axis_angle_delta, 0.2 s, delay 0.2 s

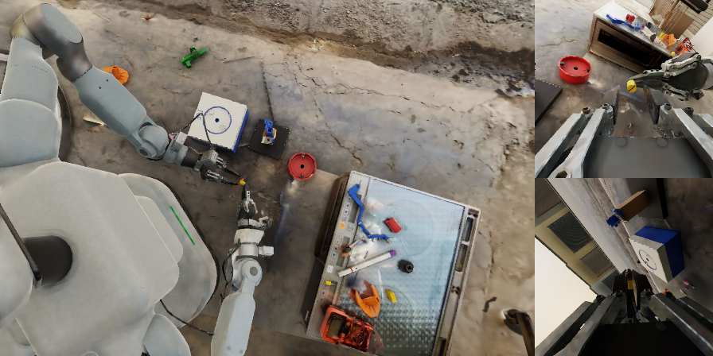R 301 -15 235, 50 81 -30, -59 6 -81, 8. L 285 22 252, 50 -78 -39, -65 -63 43, 33. Camera 319 -126 1253, 6 9 -99, 83 -56 0

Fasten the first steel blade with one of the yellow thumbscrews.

right position: 0.0 0.0 0.0; gripper: 0.0
left position: 0.5 -0.8 -0.6; rotation: -0.50 0.42 0.75 0.8; gripper: 3.2
